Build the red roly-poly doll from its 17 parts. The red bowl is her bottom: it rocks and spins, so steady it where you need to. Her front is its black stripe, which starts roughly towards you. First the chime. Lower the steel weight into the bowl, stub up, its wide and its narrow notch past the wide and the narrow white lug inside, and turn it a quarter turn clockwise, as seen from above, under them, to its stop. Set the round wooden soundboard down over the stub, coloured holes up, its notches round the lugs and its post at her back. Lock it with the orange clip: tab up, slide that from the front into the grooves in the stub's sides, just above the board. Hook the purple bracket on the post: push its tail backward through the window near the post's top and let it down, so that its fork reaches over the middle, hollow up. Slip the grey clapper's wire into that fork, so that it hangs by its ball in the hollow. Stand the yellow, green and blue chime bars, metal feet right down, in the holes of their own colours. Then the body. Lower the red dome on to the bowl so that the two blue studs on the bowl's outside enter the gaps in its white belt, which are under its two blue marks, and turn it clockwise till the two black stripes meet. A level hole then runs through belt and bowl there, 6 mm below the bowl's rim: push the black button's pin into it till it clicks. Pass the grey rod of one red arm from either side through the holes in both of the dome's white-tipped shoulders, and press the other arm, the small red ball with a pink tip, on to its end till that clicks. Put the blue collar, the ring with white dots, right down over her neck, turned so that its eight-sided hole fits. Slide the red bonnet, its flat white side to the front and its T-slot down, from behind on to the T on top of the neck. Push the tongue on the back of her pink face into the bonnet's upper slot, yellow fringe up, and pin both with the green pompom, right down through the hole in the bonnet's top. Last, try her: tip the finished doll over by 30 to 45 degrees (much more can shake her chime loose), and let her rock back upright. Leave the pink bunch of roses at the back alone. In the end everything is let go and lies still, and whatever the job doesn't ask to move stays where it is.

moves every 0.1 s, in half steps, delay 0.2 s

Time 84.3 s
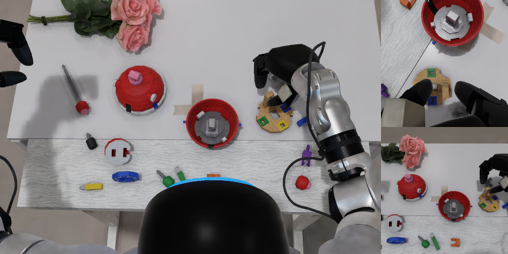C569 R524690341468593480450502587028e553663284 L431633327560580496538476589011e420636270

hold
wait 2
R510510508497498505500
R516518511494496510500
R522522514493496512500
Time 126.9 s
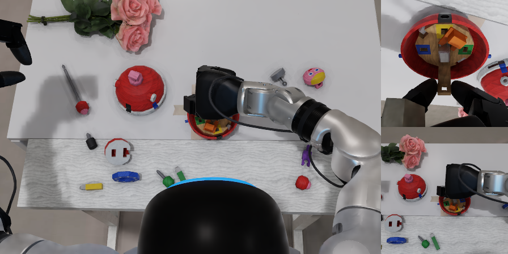C569 R497692341492585551402502481016e549647297 L431632327561580496538475589012e420635270

R503498499498528503490
R503498499498528503490
R505498498498528503490
R502498497499516502490
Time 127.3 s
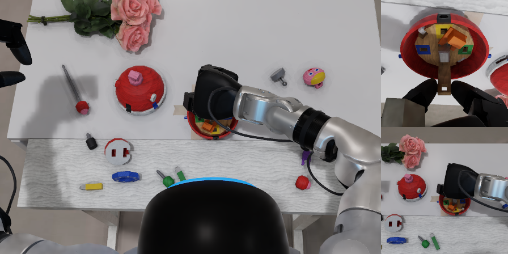C569 R498692341499585552400501497016e550649295 L431632327561580496538475589012e420635270

R499498497499508502490
hold
R497498498
R497498498
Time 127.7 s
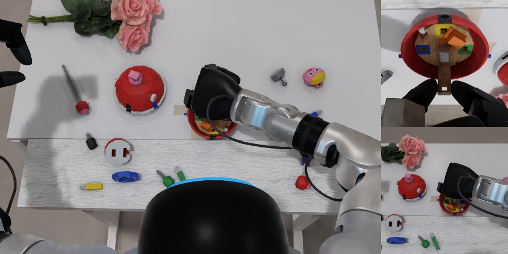C569 R499692341504585552400501506016e551651294 L431632327561580496538475589012e420635270

R497498498
R497498498
R497498498
R497498498
hold
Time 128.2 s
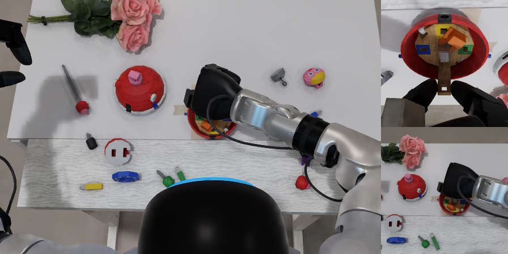C569 R499692341505586552400501507016e551651294 L431632327561580496538475589012e420635270

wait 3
R498500499500498500516
R498500499500498500516
R500494496500500500513
R503488495500502500509
R502480492500502500507
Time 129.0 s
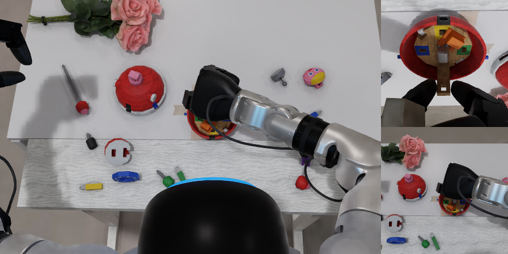C569 R499692341503586551400500505018e551651294 L431632327561580496538475589012e420635270

R503476490501502498506
R503474490501502498506
R501470489503502499505
R500478496502502501505
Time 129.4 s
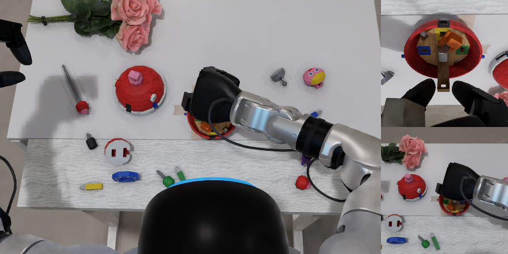C569 R498689338503586550400501505021e553650294 L431632327561580496538475589012e420635270

R502486501503502499505
R504492505503502499505
R504494505503502499505
R505496507503502499505
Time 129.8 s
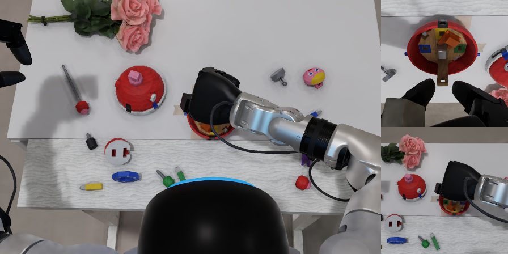C569 R498687337503586550400500505021e554649293 L431632327561580496538475589012e420635270

R505496507501502498505
R504498505501502498505
R503500504501502498505
R503500502500502500505
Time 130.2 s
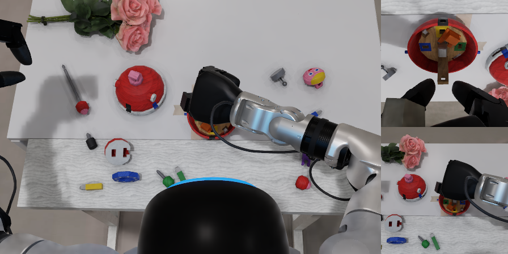C569 R498686337503586551400500505021e555649293 L431632327561580496538475589012e420635270

R502500501500500500505
R500500500500500500505
R500502500500500500505
R500500500500500500505
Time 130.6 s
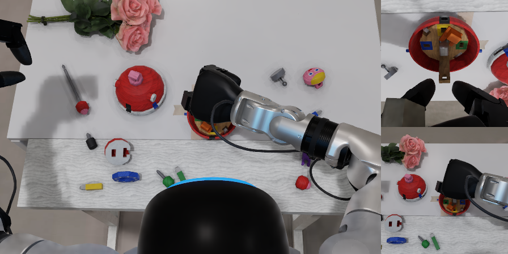C569 R499686337504586551400501506021e555649293 L431632327561580496538475589012e420635270

R497492496494510503500
R496484491485522506500
R493486484479530509500
R491494479478530511500
R489510478478532511500
R488518477478532511500
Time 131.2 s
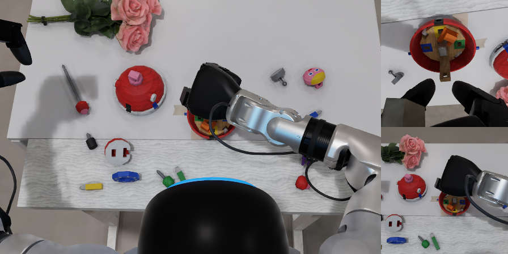C569 R498684336508590543402499519021e554650293 L431632327561580496538475589012e420635270

R488526477479532509500
R489526478482530508500
R493518484488522505500
R495516488488520505500
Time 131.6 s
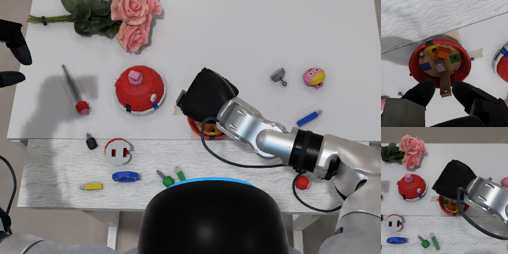C569 R496688332509595529407498537021e551654292 L431632327561580496538475589012e420635270

R494516490491518504500
R494518490490518506500
R497512494492512502500
R497512494492512502500
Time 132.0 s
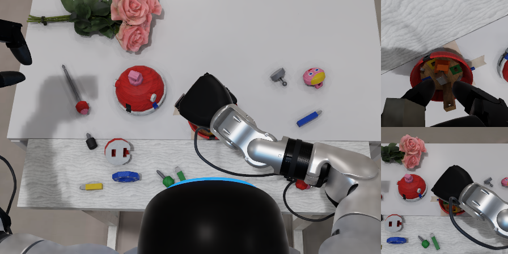C569 R495691330509597520413498549021e548658290 L431632327561580496538475589012e420635270

R496514491492514502500
R495516488489516503500
R496514491492514502500
R498510495495508502500
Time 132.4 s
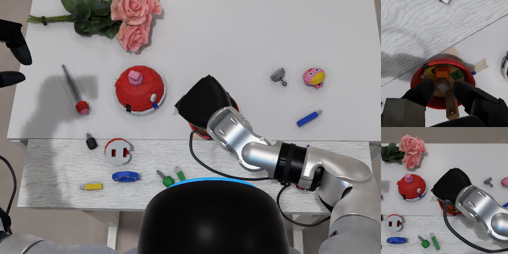C569 R495693329509599514418499557021e546659290 L431632327561580496538475589012e420635270

R500506496
R500502496
R498504495
R497504494
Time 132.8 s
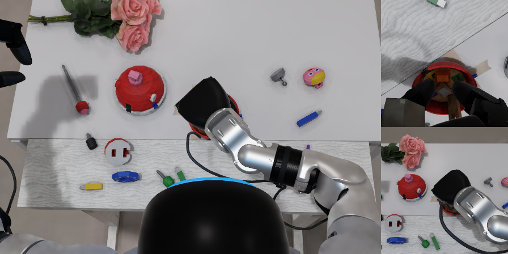C569 R494694328508599511421500561021e545660289 L431632327561580496538475589012e420635270

R498504495
R497502496
hold
hold
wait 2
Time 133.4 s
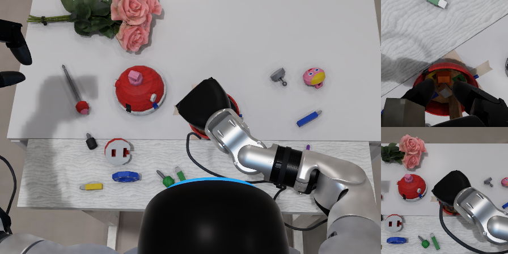C569 R495694328508599510421500561021e545661289 L431632327561580496538475589012e420635270

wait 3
R500504500
R502508501
R502512501
R503514504
R503516504
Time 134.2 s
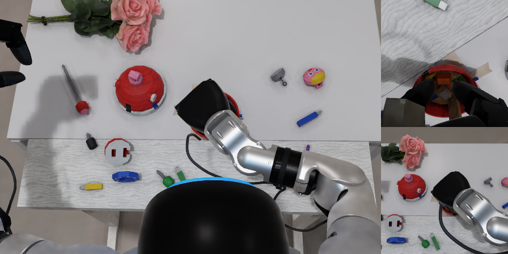C569 R494695328508599511420500560021e545661289 L431632327561580496538475589012e420635270

R504516505
R503516502
R503516502
R502516501
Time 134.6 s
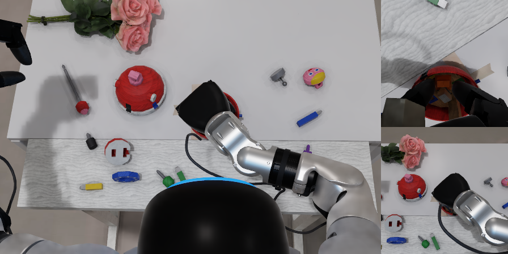C569 R494697328508599511420500560021e545662288 L431632327561580496538475589012e420635270

R503518502
R502514501
R503508499
R501506498
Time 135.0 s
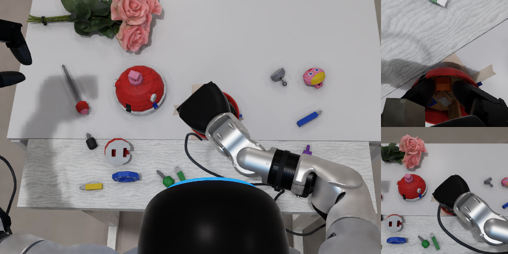C569 R495699329508599512420499560021e544662288 L431632327561580496538475589012e420635270

R501506498
R501506498
R501504498
R501504498
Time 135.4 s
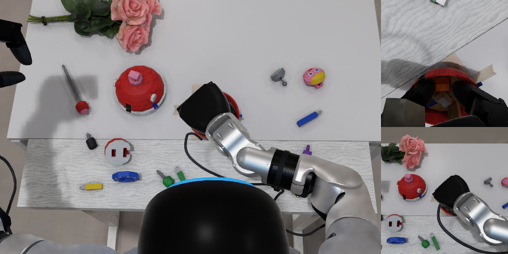C569 R495699329508599512420499561021e544662288 L431632327561580496538475589012e420635270

hold
hold
hold
hold
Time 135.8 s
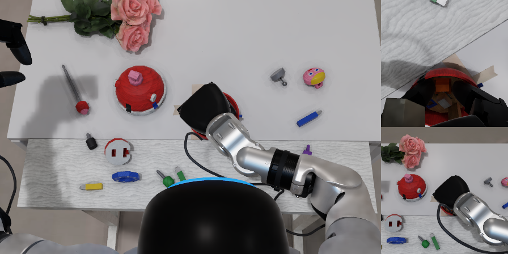C569 R495700329508599511421500561021e544662288 L431632327561580496538475589012e420635270

hold
R500500500500500500476
R500500500500500500476
R500500500500500500485
R500500500500500500488
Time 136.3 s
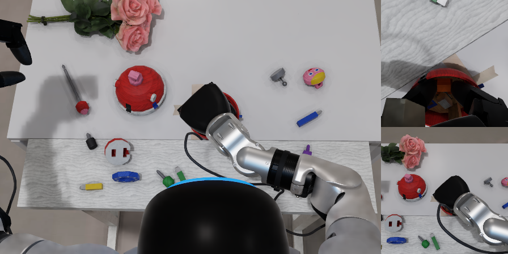C569 R495700329508599511421500561017e544662288 L431632327561580496538475589012e420635270

R500500500500500500488
R500500500500500500488
R504500500499498502490
R507500499496494503490
R507498499496490503490
R510498499496486503490
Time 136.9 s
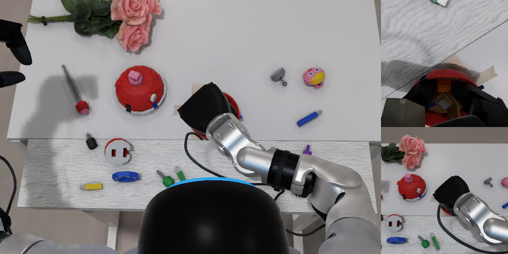C569 R495700329508599511420500560015e544662288 L431632327561580496538475589012e420635270

R511498501497482501490
R511498501497478501490
R508498502498476499490
R510498503498476499490
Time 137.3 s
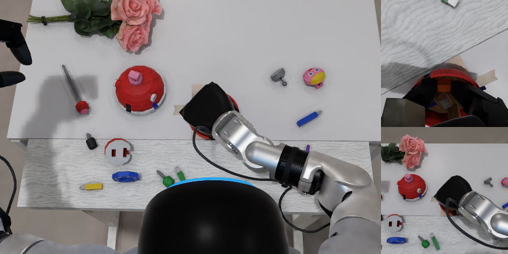C569 R496700328505599510414499552015e547661288 L431632327561580496538475589012e420635270

R510500503498476499490
R510500506500474500490
R510500506501474498490
R512500507501474498490
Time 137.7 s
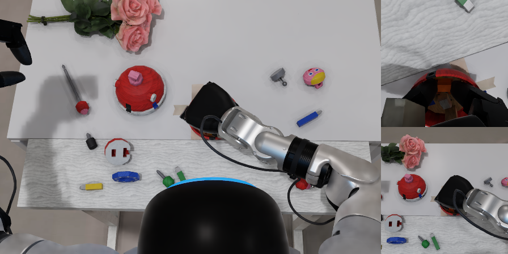C569 R496700328504599509407500537015e549658289 L431632327561580496538475589012e420635270

R512500507501476498490
R511500509501478498490
R513500510503480499490
R513500510503482499490
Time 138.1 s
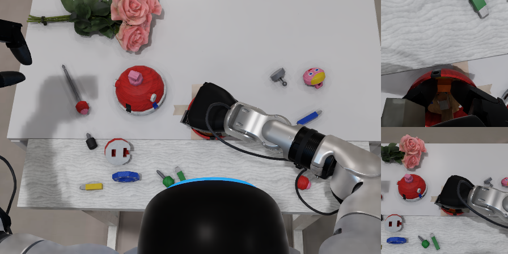C569 R497700328502599510402500520015e550655291 L431632327561580496538475589012e420635270

R500500500500500500490
R500500500500500500490
hold
hold
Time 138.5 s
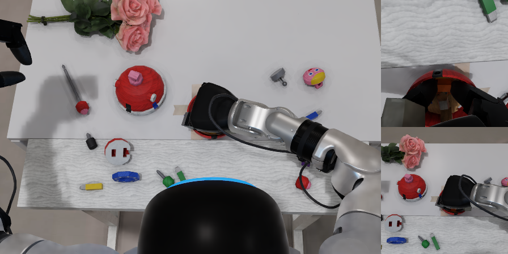C569 R497700328501599511401500512015e550654293 L431632327561580496538475589012e420635270

hold
hold
R503498502
R505498503
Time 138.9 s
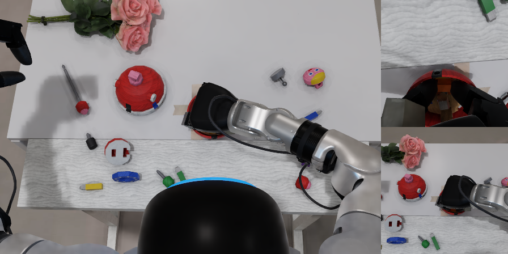C569 R497700328501599511401500512015e550654292 L431632327561580496538475589012e420635270

R506498501
R508498502
R510498503
R510498503
R508498502
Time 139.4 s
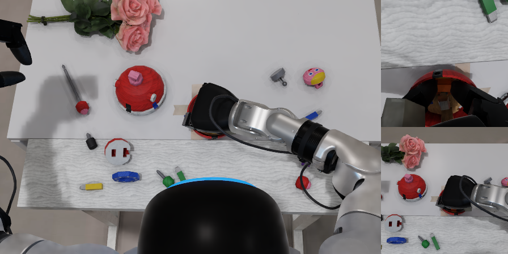C569 R498700328501599511401499511015e551654292 L431632327561580496538475589012e420635270

R505498503
R505498503
R505498503
R503498502
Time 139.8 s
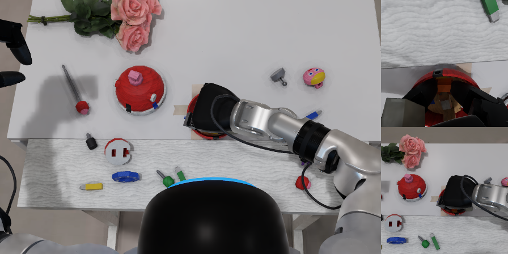C569 R498700328501599511401500511015e551654292 L431632327561580496538475589012e420635270

R503498502
hold
hold
hold
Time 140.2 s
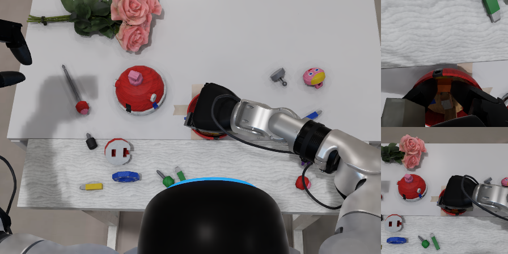C569 R499700328501599511401500511015e551654292 L431632327561580496538475589012e420635270

R501500503500498500490
R501500503500496500490
R503500504500494500490
R503500504500492500490
R501500503500492500490
R501500503501492498490
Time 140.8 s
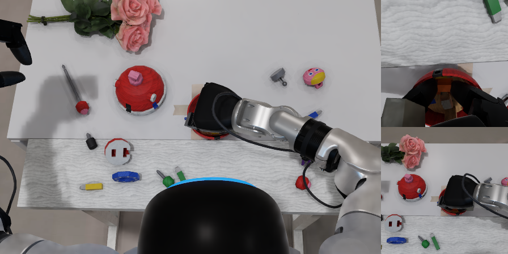C569 R499700328501599511400500509015e551653292 L431632327561580496538475589012e420635270

R501500503501492498490
R501500503503492499490
R503500504503490499490
R502500505503490499490
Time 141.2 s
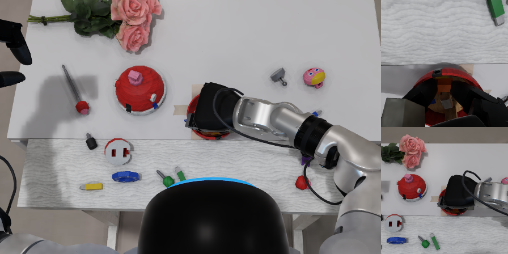C569 R499700328500599510400500505015e551652293 L431632327561580496538475589012e420635270

R502500505501490498490
R500500504503492499490
R500500504503492499490
R500500504503490499490
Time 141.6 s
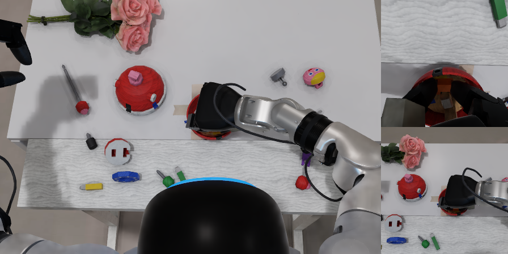C569 R499700328499599510400499500015e550651294 L431632327561580496538475589012e420635270

R501500503501490498490
R501500503501490498490
R501500503501490498490
R501500503503490499490
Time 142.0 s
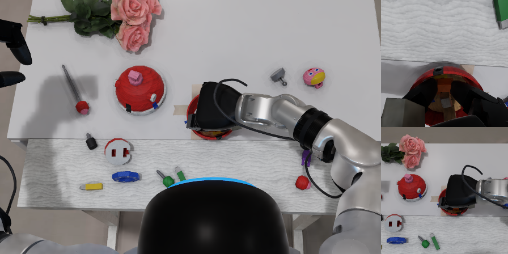C569 R499700328499599510400499495015e549651295 L431632327561580496538475589012e420635270

R501500503503494499490
hold
hold
hold
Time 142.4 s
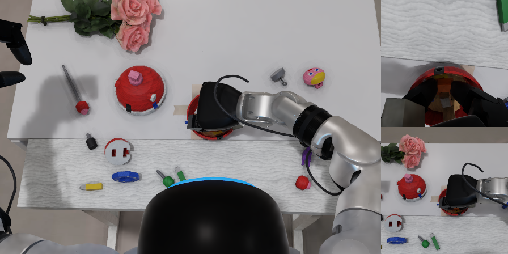C569 R499700328498599510400499492015e549650295 L431632327560580496538475589012e420635270

R498498503
R497498505
R498498508
R498498508
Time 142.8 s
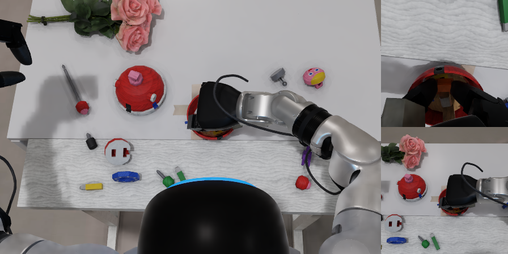C569 R499700329499599511400500491015e548650295 L431632327560580496538475589012e420635270

R498498508
R498500508
R498500508
R499500511
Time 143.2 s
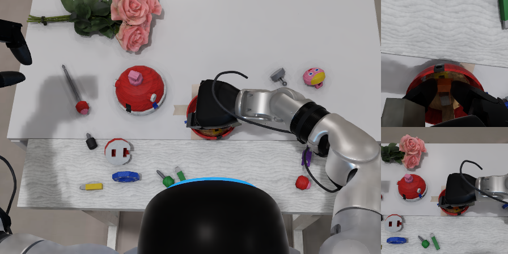C569 R499700329499599511400500490015e547649296 L431632327560580496538475589012e420635270

R500500509
R500500509
R499500506
R499500506
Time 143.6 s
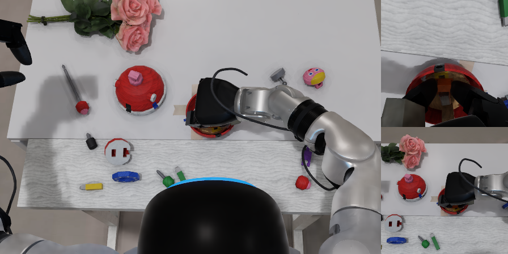C569 R499700330498599511400499490015e546649296 L431632327560580496538475589012e420635270

R500500504
R500500504
R501500503
hold
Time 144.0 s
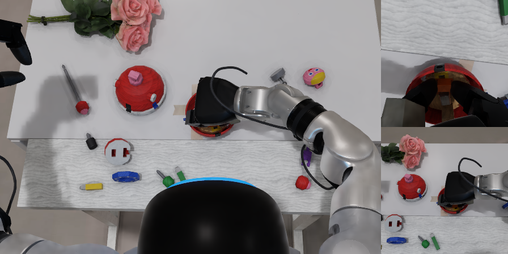C569 R499700331498599511400499490015e545649297 L431632327560580496538475589012e420635270

hold
R503500504
hold
hold
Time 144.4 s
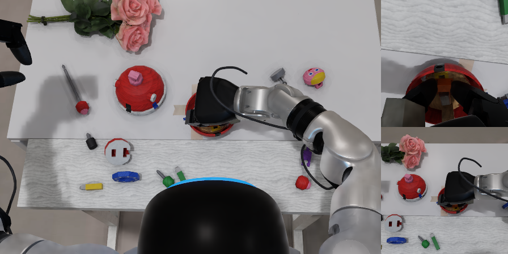C569 R499700331498599511400499490015e545649297 L431632327560580496538475589012e420635270

hold
R502498501
hold
R501498498500496500490
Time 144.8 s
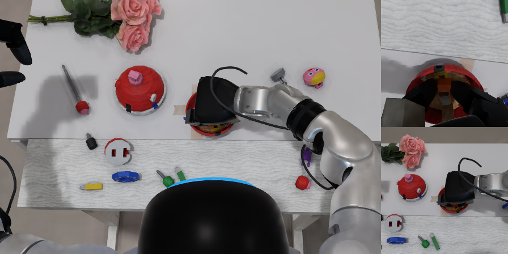C569 R499700331498599511400499491015e545649297 L431632327560580496538475589012e420635270

R499498497500494500490
R499498497500492500490
R498498499500490500490
R498498499500490500490
